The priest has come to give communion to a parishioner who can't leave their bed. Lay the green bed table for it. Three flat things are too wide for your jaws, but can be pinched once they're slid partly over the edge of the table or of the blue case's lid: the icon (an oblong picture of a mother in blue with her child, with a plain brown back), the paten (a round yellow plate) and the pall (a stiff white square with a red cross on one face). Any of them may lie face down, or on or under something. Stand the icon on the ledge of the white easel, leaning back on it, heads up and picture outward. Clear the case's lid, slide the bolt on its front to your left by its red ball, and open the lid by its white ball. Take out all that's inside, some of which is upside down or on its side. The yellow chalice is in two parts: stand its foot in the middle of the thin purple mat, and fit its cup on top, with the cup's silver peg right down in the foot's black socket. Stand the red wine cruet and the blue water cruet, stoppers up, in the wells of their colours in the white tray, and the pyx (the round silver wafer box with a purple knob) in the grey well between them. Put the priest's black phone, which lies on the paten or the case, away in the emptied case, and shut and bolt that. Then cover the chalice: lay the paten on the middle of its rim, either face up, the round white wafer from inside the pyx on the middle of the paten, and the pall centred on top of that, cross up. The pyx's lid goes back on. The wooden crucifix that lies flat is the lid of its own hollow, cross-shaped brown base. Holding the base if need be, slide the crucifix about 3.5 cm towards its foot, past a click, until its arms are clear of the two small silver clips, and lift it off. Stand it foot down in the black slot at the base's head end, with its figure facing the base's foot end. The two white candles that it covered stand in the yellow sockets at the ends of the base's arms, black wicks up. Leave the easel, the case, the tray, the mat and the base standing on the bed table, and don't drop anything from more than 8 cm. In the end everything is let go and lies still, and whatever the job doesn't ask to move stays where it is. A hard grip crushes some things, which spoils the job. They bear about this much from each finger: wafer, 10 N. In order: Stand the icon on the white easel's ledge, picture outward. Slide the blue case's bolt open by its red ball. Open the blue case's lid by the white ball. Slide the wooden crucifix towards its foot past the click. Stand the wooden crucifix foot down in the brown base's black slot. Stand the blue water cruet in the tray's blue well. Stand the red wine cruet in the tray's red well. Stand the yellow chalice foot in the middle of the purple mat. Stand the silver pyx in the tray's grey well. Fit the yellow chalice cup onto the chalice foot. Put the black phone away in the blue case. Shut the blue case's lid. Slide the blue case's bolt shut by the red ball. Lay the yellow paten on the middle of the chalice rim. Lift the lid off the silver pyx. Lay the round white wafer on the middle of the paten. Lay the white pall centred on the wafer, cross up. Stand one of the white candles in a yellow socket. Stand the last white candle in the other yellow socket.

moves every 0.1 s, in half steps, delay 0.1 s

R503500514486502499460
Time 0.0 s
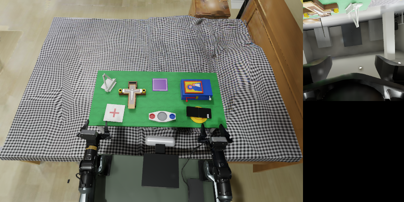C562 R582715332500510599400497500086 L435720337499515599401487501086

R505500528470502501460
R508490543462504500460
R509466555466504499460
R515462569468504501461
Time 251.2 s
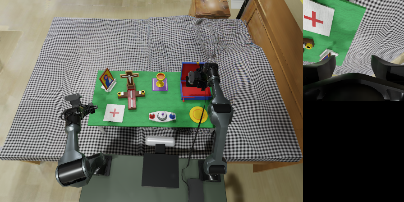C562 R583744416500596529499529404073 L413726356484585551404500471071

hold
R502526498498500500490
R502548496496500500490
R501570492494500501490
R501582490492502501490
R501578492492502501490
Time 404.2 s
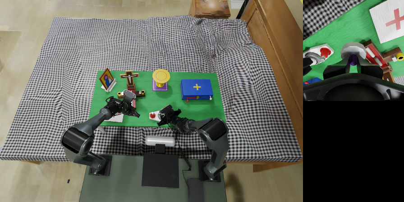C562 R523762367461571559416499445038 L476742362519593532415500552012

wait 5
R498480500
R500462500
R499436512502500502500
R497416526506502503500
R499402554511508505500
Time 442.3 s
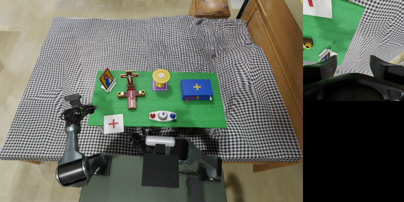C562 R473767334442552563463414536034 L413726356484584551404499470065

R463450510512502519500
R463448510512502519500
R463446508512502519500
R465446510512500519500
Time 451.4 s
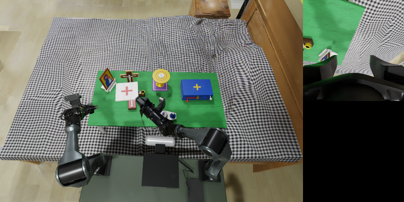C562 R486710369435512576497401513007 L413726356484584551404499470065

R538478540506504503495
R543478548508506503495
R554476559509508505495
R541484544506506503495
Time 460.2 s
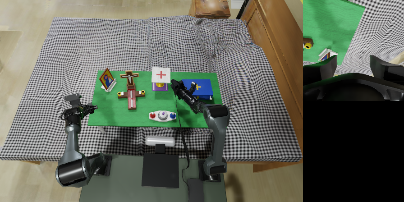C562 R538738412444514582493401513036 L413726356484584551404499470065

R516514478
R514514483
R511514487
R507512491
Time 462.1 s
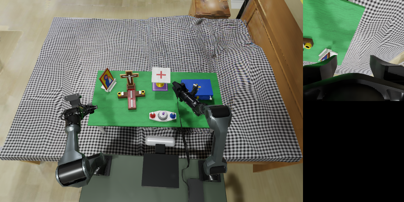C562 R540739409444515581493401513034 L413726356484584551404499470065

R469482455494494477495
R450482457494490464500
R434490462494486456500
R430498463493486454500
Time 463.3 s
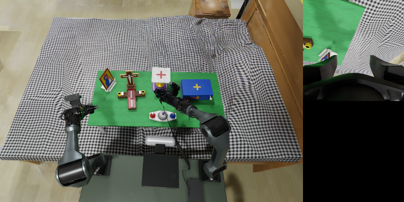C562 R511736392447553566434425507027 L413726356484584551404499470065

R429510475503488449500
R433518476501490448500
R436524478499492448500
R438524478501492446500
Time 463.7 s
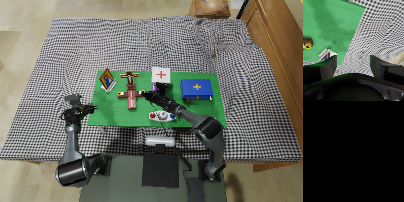C562 R497737388454563563418443497027 L413726356484584551404499470065

R438526478501494446500
R440528478502496443500
R448530481503500445500
R462528484503502449500
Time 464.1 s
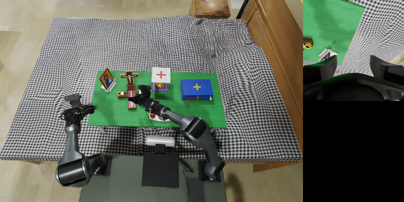C562 R483741385467572561407465490027 L413726356484584551404499470065

R479522488504504455500
R502508496505506467500
R512506499505508471500
R514504503506508475500
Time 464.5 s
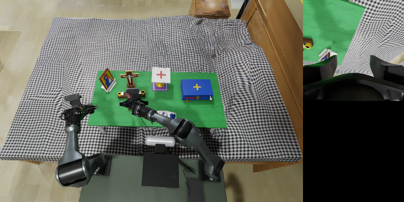C562 R475747382478576560403481488027 L413726356484584551404499470065

R515502505506508475500
R517498504506508475500
R519494504508508475500
R520492502508508477500
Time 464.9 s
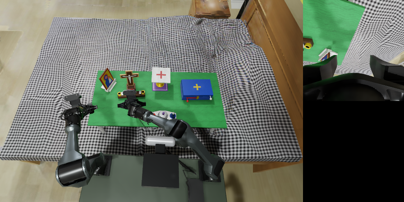C562 R473751382483578560402487489027 L413726356484584551404499470065

R520492502508508477500
R520490504508508477500
R525484506508508479500
R529476505508508483500
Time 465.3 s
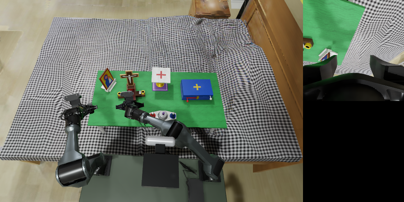C562 R471754381486579560401492489027 L413726356484584551404499470065

R531472505507508485500
R531470507507508485500
R533470507507508485500
R533472507507508485500
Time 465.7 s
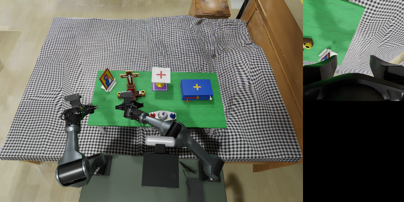C562 R471754381488579561401493489027 L413726356484584551404499470065

R529476505507506487500
R522478504505506491500
R514484501504504496500
R508492499
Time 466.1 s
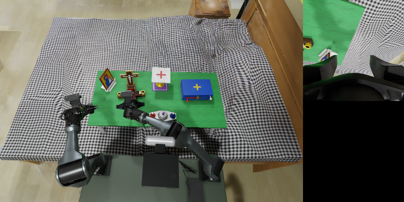C562 R474752382493577563401499490027 L413726356484584551404499470065

R506500499
R504504500
R502504500
R502504500
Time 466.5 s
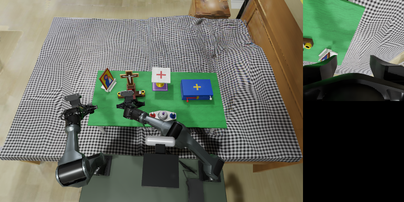C562 R474751382493577563400499491027 L413726356484584551404499470065

R502504500
R502504500
R502504500
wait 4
R500520502
R501540506
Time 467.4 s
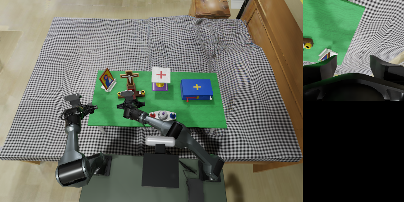C562 R475751382494577563400499491027 L413726356484584551404499470065

R499536506
R497544508
R499544512
R499536512
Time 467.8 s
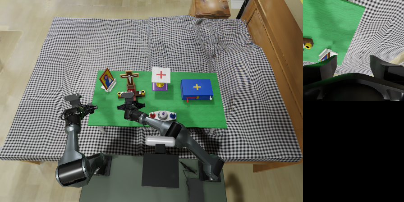C562 R475756382494577563400499491027 L413726356484584551404499470065

R501534514
R501530514
R502526516
R499518514
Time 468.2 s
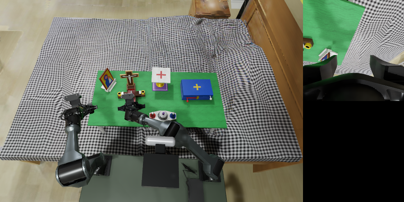C562 R475761383494577563400500491027 L413726356484584551404499470065

R497512514
R497510514
R498512516
R498514518
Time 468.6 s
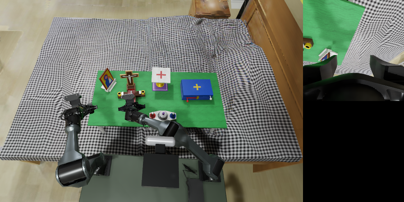C562 R475764384495577563400500491027 L413726356484584551404499470065

R498512516
R499512512
R501510508
R503506508
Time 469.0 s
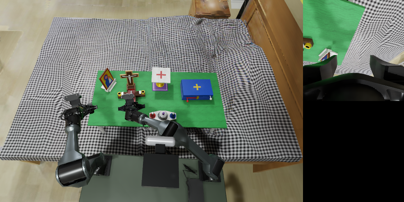C562 R474765385494577563400500490027 L413726356484584551404499470065

R503502508
R503502508
R503500506
hold
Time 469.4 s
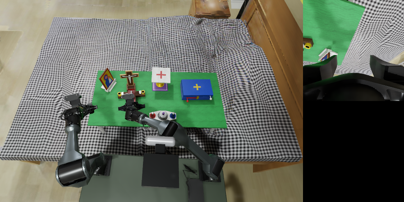C562 R474766386494577563400500491027 L413726356484584551404499470065

hold
R502502500500500500494
R502500500500500500494
R500502498500500500488
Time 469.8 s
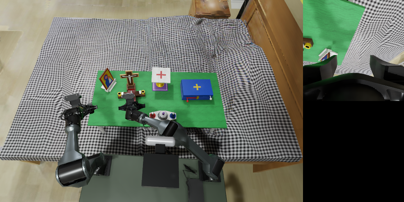C562 R475766387494577564400499491023 L413726356484584551404499470065

R498502496500500498488
R500502496500500498490
R502502496500500498493
R502504496500500498495
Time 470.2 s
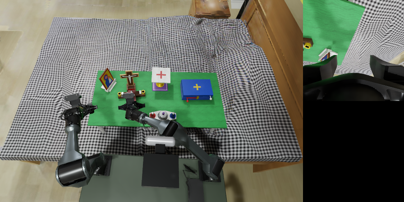C562 R474765387493577564400498491006 L413726356484584551404499470065

R501508494
R499508494
R499508494
R499506494
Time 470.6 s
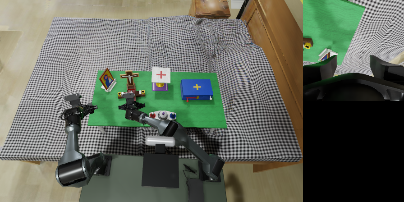C562 R474765387494576564400499492000 L413726356484584551404499470065

R500506496
R500506496
R500506496
R500506496
R500506496
R500506496
R500504496
R500504496
R499500494498498500526
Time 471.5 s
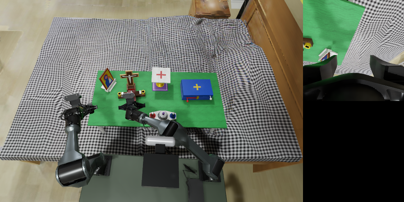C562 R474765387494576564400499491000 L413726356484584551404499470065

R501496494498496500526
R499498494498496500515
R494486503
R497484508
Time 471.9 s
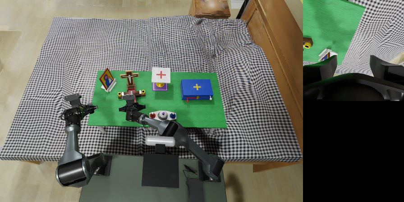C562 R475767385494578563401500490026 L413726356484584551404499470065

R497490508
R497490508
R497490508
R497488508
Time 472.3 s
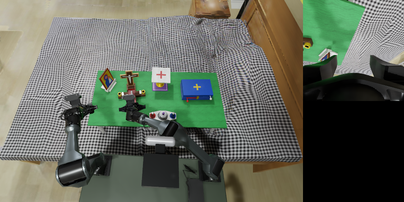C562 R475767385494578563401500490026 L413726356484584551404499470065

R497490508
R497490508
R497490506
R497490506
R499490506
R499490506
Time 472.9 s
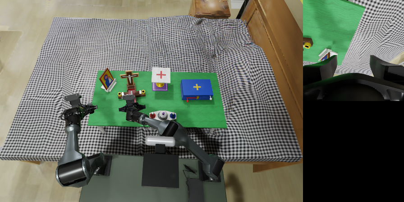C562 R475767385493578563401500489026 L413726356484584551404499470065

R499492506
R499492506
R499492506
R500492504
R500496502
R500496502
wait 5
R498498500500498500494
R498498500500498500494
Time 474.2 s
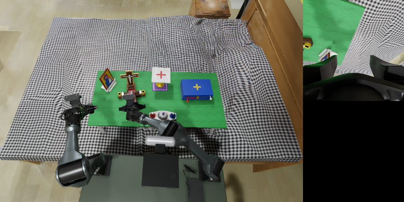C562 R475767386493577563401499490024 L413726356484584551404499470065

R500498500500500500488
R500498500500500500489
R500498500500500500491
R500498500500500500493
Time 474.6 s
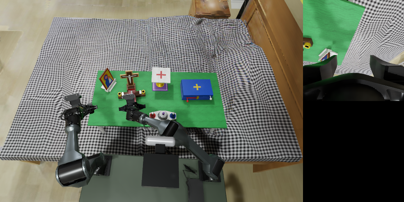C562 R475767386493577563401499490012 L413726356484584551404499470065

R500498500500500500495
R500498500500500500495
R500500500500500500504
hold
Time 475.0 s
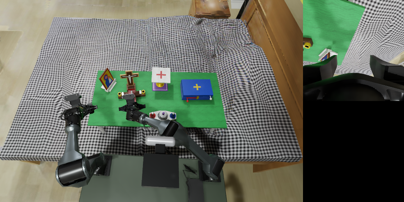C562 R475767386493577563401499489012 L413726356484584551404499470065

hold
hold
R500486500
R500470500
R500458500
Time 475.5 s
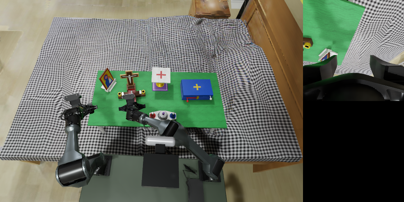C562 R474766386492577563401499489012 L413726356484584551404499470065

R504452500
R506470499
R506488497
R506502497
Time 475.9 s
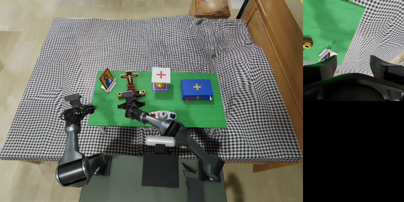C562 R474759386491577563401498489012 L413726356484584551404499470065

R504506498
R504504498
R504504498
R502504498
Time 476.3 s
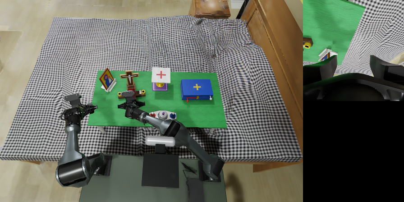C562 R474759386492577563401498489012 L413726356484584551404499470065

R502504500
hold
hold
R506480497502496498500 L525504512499498488494
R512454495504492498500 L549508525498496476494
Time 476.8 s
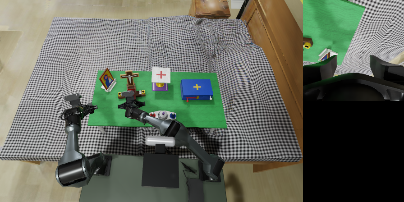C562 R474758386492577563401499489012 L413726356484585551404500470064

R529434489509482493500 L570510533497496466488
R541424486513474493500 L582512534496496460488
R537440490513474493500 L571510527497496466488
R541446490515470492500 L575510525494496464488
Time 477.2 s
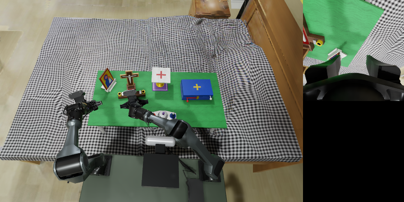C562 R479748384489575565402503481012 L422728362496587550406514468049

R547450485515466490500 L583508526492496463488
R541462484513470491500 L574506521491496467490
R543464484513468491500 L580506518491496467494
R546468481515466490500 L586504516489496465500
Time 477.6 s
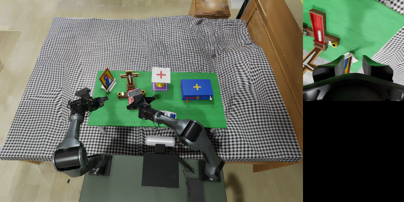C562 R487739382482571568406509466012 L433729366510587548411529466034

R542476482511470491500 L582504512489496467500
R544480482511470491500 L585502510487496465500
R548482477511468489500 L591500507486496463500
R542490478511470489500 L585498506487496467500
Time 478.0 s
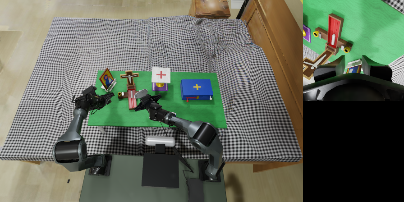C562 R496731379474566570413516453012 L444730370522587544417540462033

R544494478511468489500 L589498503485496465500
R548498475511468489500 L595496501482496464500
R544504478507470491500 L590496497483498466500
R544508476507470489500 L594492493481498466500
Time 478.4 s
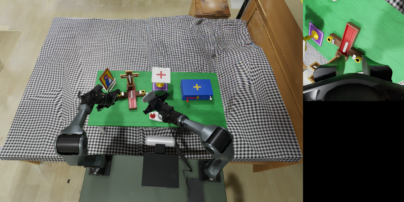C562 R505726376466562571424526441012 L456731373534585539426550456033

R546510473507468489500 L600490492478498464500
R542516476505472491500 L591488489481498466500
R538520476503474492500 L595486485478498464500
R536524478503474492500 L599484482476500464500
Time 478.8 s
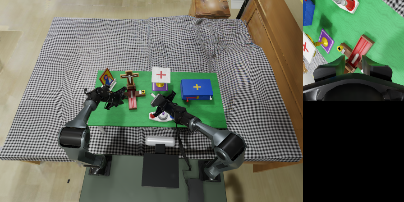C562 R514722373457558569436535431012 L469731374546583533435556450033

R530528479501476494500 L595484481477500466500
R536534478501474494500 L598480478474500464500
R540538474501472492500 L602478476474500462500
R536538476499474494500 L594476473475500466500
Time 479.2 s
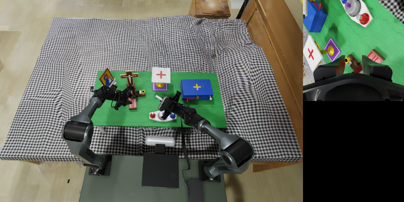C562 R521722370451556567449544426012 L481732375556579527444560442033

R534548477499474494500 L598472470474502464500
R536558474500472496500 L601470466470502463500
R530560477500474498500 L593468465473502467500
R513546485494486505500 L597466462470502465500
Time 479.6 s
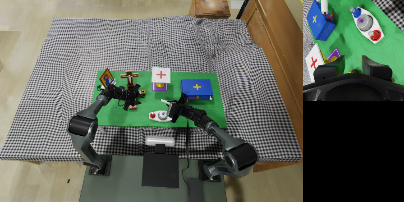C562 R529726366445556562467553422012 L494732375565573521453560435033

R497530494491496509500 L595462461470504465500
R490524499487502513500 L590460459471504467500
R490526499485504514500 L567460461477504472500
R488526499483506514500 L559458462479506474500
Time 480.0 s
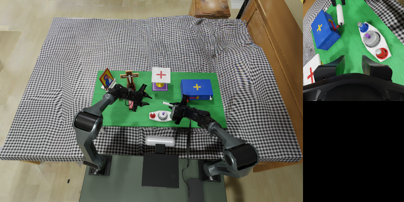C562 R531727365442556560474557422012 L505732374572568514461556427033

R488526499483506514500 L555458462482506476500
R490522499485506514500 L554456460482506476500
R492514499489504511500 L550456459482506476500
R496506498495502507500 L546454461484508477500
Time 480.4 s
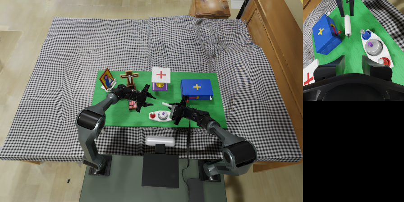C562 R530730365441556558471552420012 L510733373575565511465554423033

L542454462486508477500
L540452462486508477500
L540452460486508477500
L540452460486508477500
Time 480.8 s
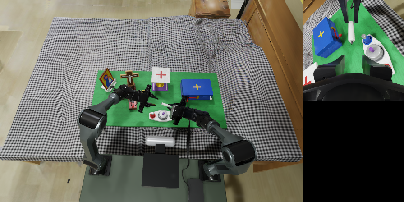C562 R530730365440556557469550419012 L514733372577563510467552421033

L534452462488508479500
L529452463490508481500
L525452465490510483500
L523452466490510483500
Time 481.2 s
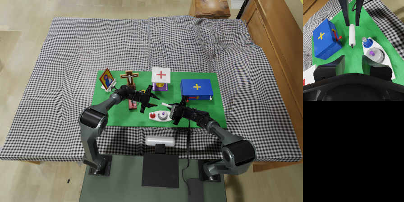C562 R530730365440556557469550419012 L515733372578562509469551420033

L523452466492510483500
L521452464492510483500
L517456466493508487500
L511466473495506490500
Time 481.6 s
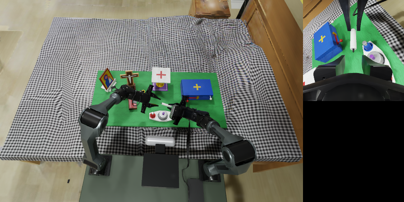C562 R530730365440556557469550419012 L517730371580559506469550419033

L506478481497504494500
L503492492
L500500496
hold
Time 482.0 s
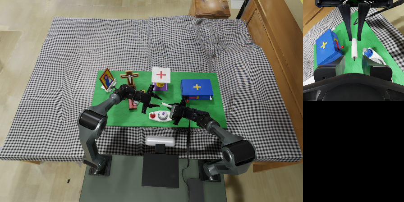C562 R530730365440556557469550419012 L518726368582556504469550419033

hold
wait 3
L510504501
L518510500
L524514502
